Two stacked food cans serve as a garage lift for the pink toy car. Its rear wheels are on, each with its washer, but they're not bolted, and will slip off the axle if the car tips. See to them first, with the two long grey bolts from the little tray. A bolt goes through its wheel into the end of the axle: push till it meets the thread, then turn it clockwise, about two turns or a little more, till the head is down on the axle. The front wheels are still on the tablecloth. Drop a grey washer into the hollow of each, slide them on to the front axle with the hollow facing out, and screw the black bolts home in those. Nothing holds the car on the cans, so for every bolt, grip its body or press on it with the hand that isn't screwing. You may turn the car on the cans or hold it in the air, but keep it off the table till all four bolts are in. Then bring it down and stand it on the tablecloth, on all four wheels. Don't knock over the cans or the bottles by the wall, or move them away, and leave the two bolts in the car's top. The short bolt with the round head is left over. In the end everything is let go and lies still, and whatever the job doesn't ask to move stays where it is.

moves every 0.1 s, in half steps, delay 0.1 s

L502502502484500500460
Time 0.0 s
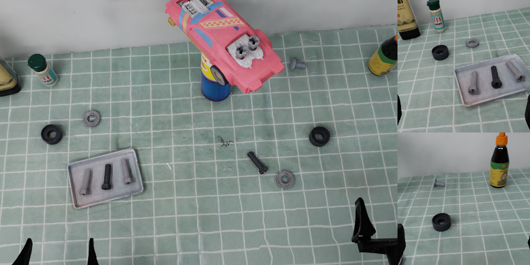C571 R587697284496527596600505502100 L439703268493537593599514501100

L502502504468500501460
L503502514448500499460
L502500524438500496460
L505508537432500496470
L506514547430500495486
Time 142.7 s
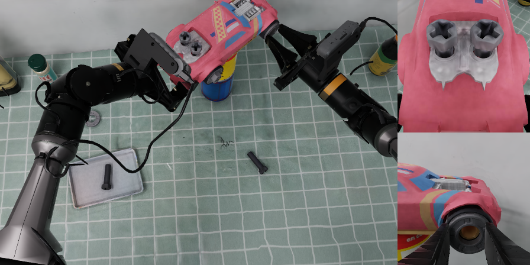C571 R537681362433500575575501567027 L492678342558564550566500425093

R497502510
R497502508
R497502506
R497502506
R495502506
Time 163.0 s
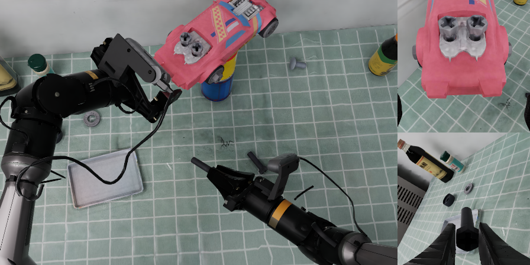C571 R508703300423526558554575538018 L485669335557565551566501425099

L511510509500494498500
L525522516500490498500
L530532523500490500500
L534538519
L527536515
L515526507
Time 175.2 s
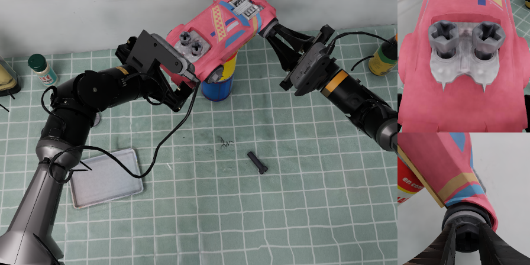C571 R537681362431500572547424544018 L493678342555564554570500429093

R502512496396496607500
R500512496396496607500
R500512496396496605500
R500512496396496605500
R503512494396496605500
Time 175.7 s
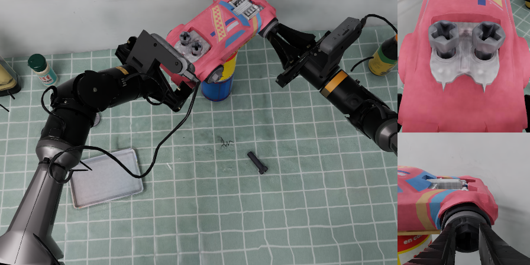C571 R537681363431499572571517568018 L493678342555564554570500429093

R503512494396496603500
R501512494398496603500
R501512494398496601500
R501510492398496601500
R501508492429498568500
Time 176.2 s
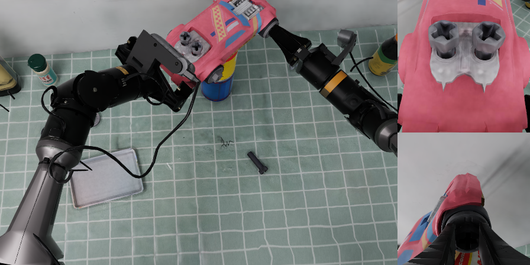C571 R537682363431499572519596519018 L493678342555564554570500429093

R499508492463498535500
R499508490487498507524
R499506490496498498524
R499506490498498496514
R497504490
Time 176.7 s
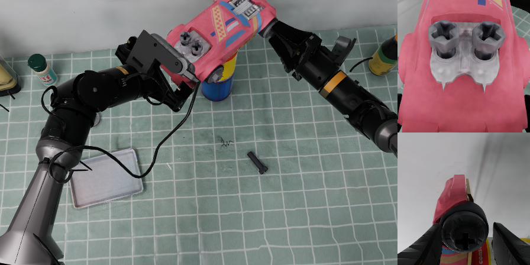C571 R538683363431500573503600502040 L493678342555564554570500429093

R497500492
R498498496
R498498498
hold
hold
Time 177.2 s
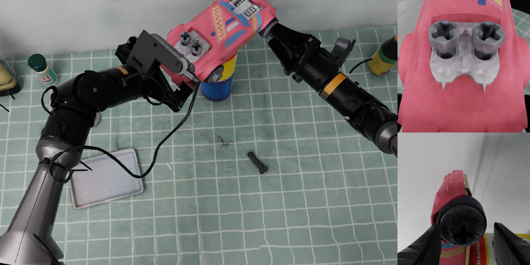C571 R537683362431501572504600502041 L493678342555564554570500429093

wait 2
R500500500533500467500
R500500500564502434500
R500500500589502408500
R500500500598502399500
R502498502600502397500
R500498502600502399500
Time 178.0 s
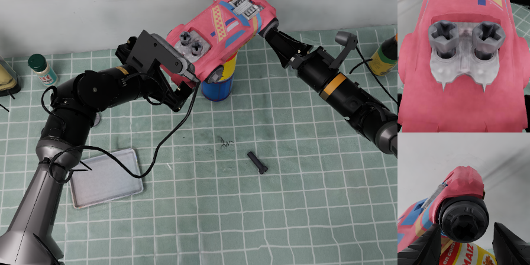C571 R537683362431503572550573546041 L493678342555564554570500429093

R500498502600502399500
R500500502602502399500
R502498502602502399500
R502498504602502399500
R504500504600502399500
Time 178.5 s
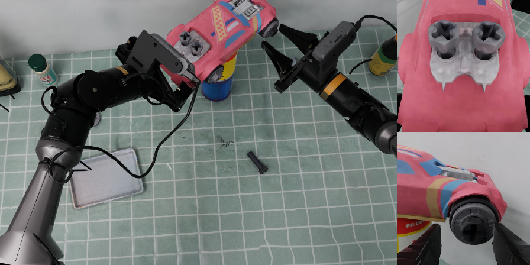C571 R536683361431503572568470567041 L493678342555564554570500429093

R505500507600502399500
R505500507600502399500
R505498507602502399500
R503496506602500399500
R503494506602500399500
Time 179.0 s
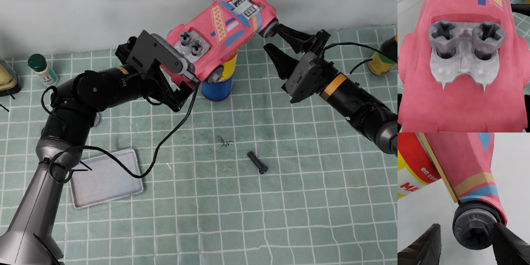C571 R536684361431503572515403518041 L493678342555564554570500429093

R503494506600500401500
R503494506602502401500
R505494509602502399500
R505492509602502399500
R505490509568502434500
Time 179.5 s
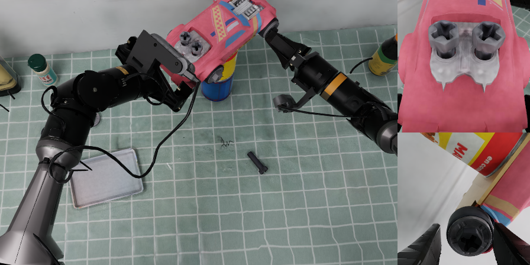C571 R536684361431502572454422458041 L493678342555564554570500429093

R505486511537500467500
R505488511513500491495
R505488509504500500495
R505492509500502502495
R505494509500502502495
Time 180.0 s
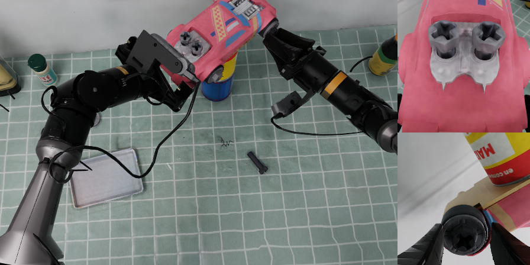C571 R536684361430501571440446442036 L493678342555564554570500429093

R507494509500502502495
R505492509500502504495
R505494507500502504495
R504496504500502502495
R504498504500502502495
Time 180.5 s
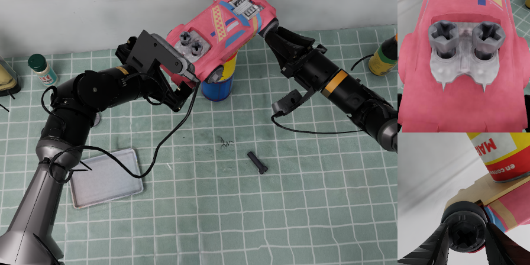C571 R536683361430501572439446442028 L493678342555564554570500429093

R502500502500500502495
R502500502500500502495
R502502502500500502495
R500502500500500502495
R500502500500500500495
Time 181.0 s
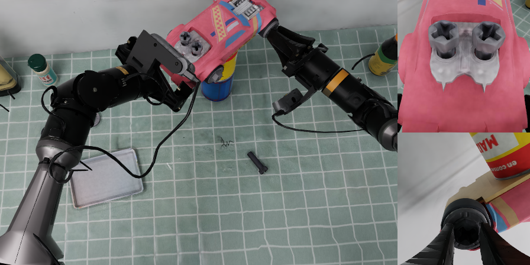C571 R537682362430501572439446442020 L493678342555564554570500429093

R498502500500500500495
R498500500500500500495
R498500500500500500495
R498500500500500500508
R498500502
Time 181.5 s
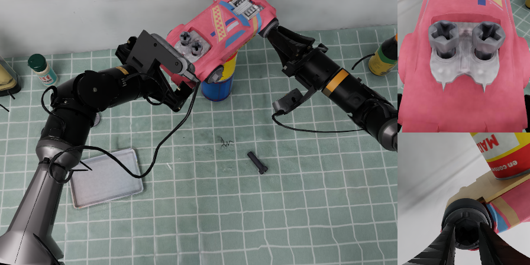C571 R537682362431500572439445442019 L493678342555564554570500429093

R498500500467498535500
R498500500435498568500
R498500500411498594500
R498502500402498603500
R498502500400496605500
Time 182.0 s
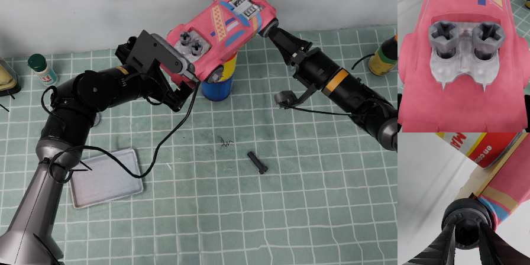C571 R537682362431500572471408473019 L493678342555564554570500429093

R498502500398496607500
R498502500398496607500
R498502500398496607500
R498504498398496605500
R498504498398496605500
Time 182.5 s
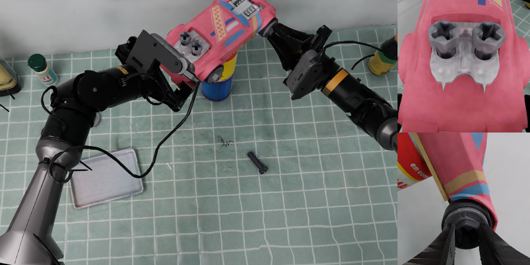C571 R537682362431500572535413534019 L493678342555564554570500429093

R498504498398496605500
R498504498398498607500
R498506496398498607500
R498506496398498605500
R498506496398496605500
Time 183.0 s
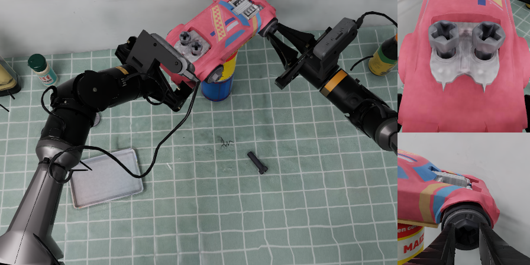C571 R537682363431500572572496569019 L493678342555564554570500429093

R498506496398496603500
R498506496398496603500
R498506496398496603500
R499504494398496603500
R499504494398496601500
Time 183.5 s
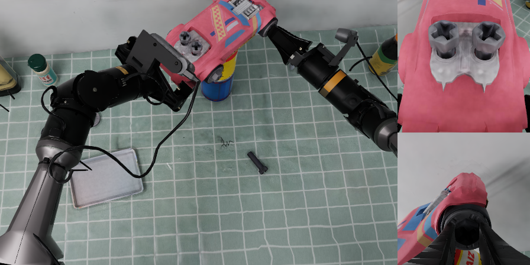C571 R537682363431499572539584538019 L492678342555564554570500429093

R499504494429496568500
R499504494463498533500
R499502494487498507524
R499502494498500496524
R499502494501500494514
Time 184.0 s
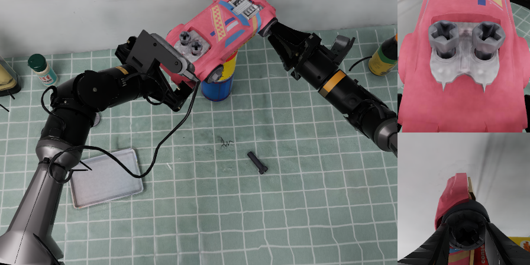C571 R537683363431500572502600502034 L492678342555564554570500429093

R497500494501498494500
R497502494
R497502494
R498502496
hold
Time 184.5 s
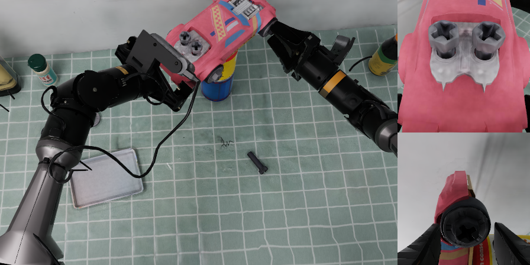C571 R537683363430501572504600502042 L492678342555564554570500429093

hold
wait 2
R500500500533502467500
R500500500565502432500
R500498500589502406500
R502498502598504399500
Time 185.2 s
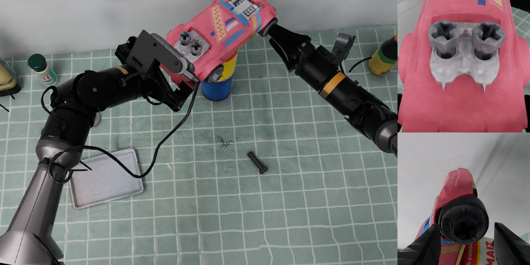C571 R537683362430502572526594522042 L492678342555564554570500429093

R502498502600504397500
R502498502600504397500
R502498502600502399500
R502498502600502399500
R502498502600502399500
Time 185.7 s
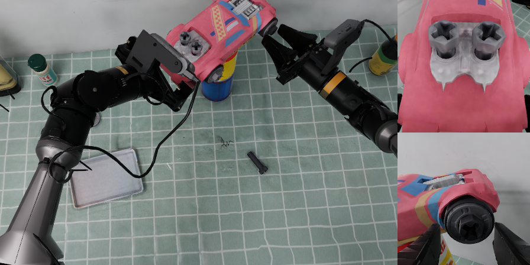C571 R536683362431503572572511569042 L492678342555564554570500429093

R502498504602502399500
R504498504602502399500
R504498504602502399500
R503498506600502399500
R503498506600500399500
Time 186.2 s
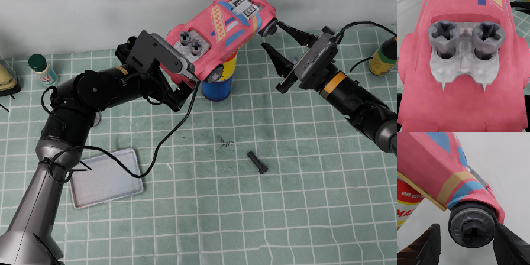C571 R536683361431502573549427548042 L493678342555564554570500429093

R503498506600500399500
R503496506602500399500
R503496506602502399500
R503494506602502399500
R503494508602502399500
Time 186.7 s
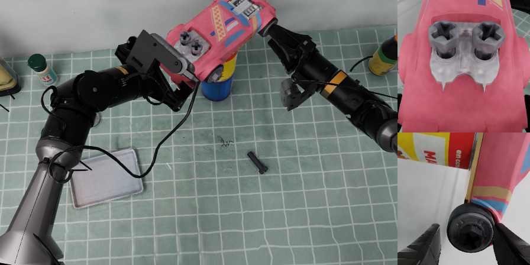C571 R536683361431502572472407476042 L493678342555564554570500429093

R503494506600502399500
R503492508569500432500
R503492510535500467500
R503492510511500491495
R505494511502502500495
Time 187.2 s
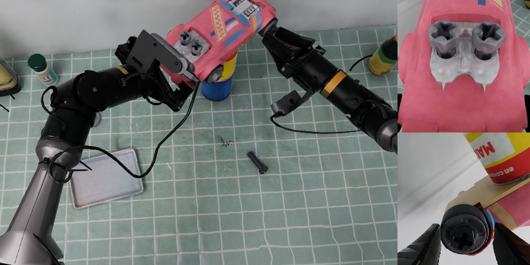C571 R536683361430501571440445442041 L493678342555564554570500429093

R505496509502502502495
R505496509500502502495
R505496509500502504495
R505496509500502504495
R503500506500502504495
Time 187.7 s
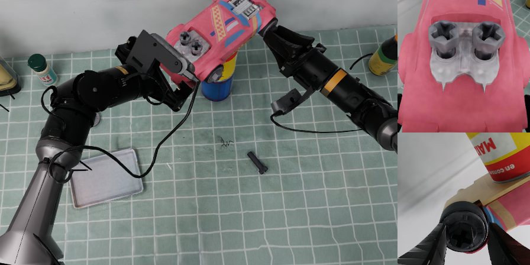C571 R536682362430501571439446441031 L493678342555564554570500429093

R504500504498502504495
R502500502498500502495
R500498500500500502495
R500500500500500500495
R500502498500500500495
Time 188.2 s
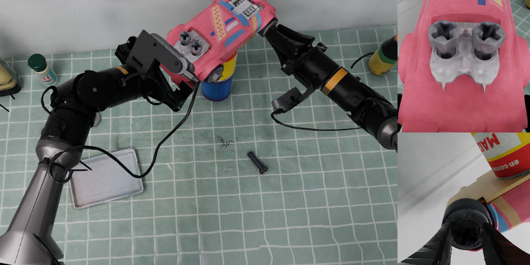C571 R536682363431501572440445442024 L493678342555564554570500429093

R498500498500500500495
R498500498500500500495
R498502498500500500495
R498502498500500500495
R498502498500500498495
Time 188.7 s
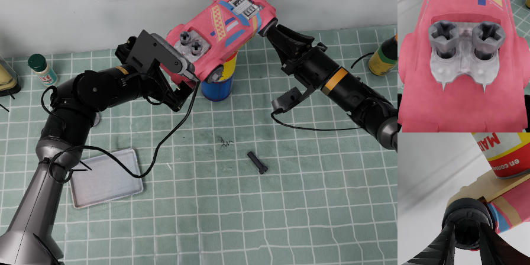C571 R536682363431500572440445442019 L493678342555564554570500429093

R498502498469498533508
R498502498435498568500
R498500498411496594500
R500502500402496605500
R500502500400496607500
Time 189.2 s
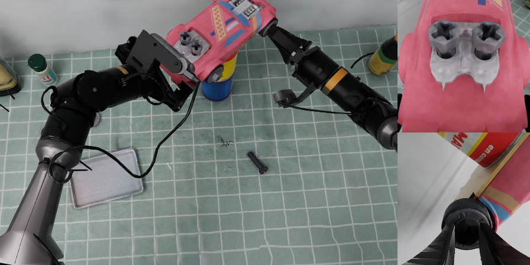C571 R536682363431501572464413466019 L493678342555564554570500429093

R500502500397496609500
R500502500398496607500
R500502500398496607500
R500502498398498607500
R500504498398498607500
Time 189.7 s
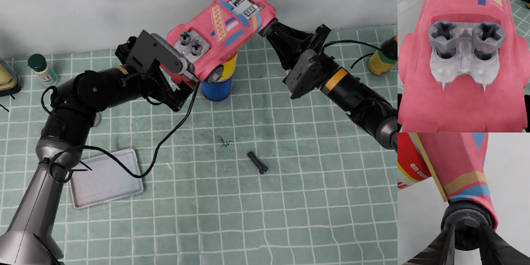C571 R536682363431501572534412533019 L493678342555564554570500429093

R500504498397498609500
R500504498398496607500
R500504498398496607500
R498504498398496607500
R498504498398496607500
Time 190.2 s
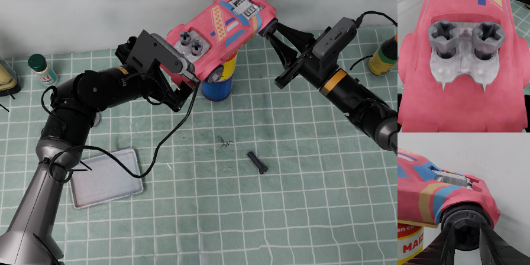C571 R537682363431500572572506569019 L493678342555564554570500429093

R498504498398496605500
R498504498398496605500
R500504498398496605500
R498504498398496603500
R498504496396496603500
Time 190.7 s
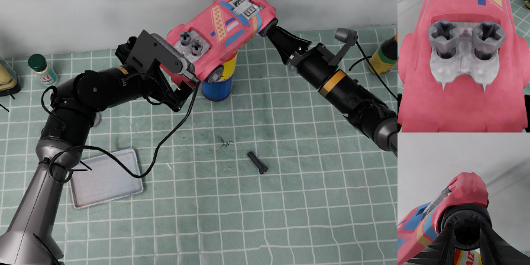C571 R537682363430499572540583539020 L493678342555564554570500429093

R500504498425498573508
R500504498456500540500
R500504498485500511522
R498502498494500501522
R498502498498500498513
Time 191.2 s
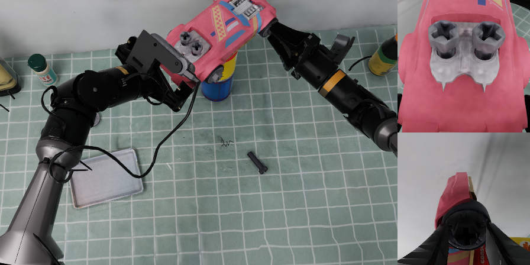C571 R537682363431500572503600503035 L493678342555564554570500429093

R498502496
R498500496
R498498496
R498498498
hold
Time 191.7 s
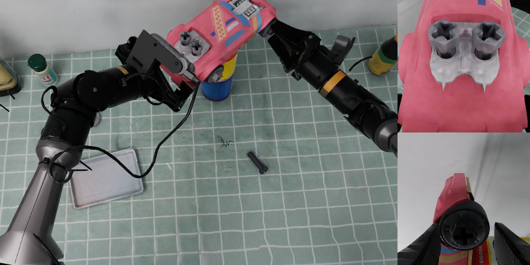C571 R537683363431501572503600502042 L493678342555564554570500429093

hold
hold
hold
R500500500531500465500
R500500500565502432500
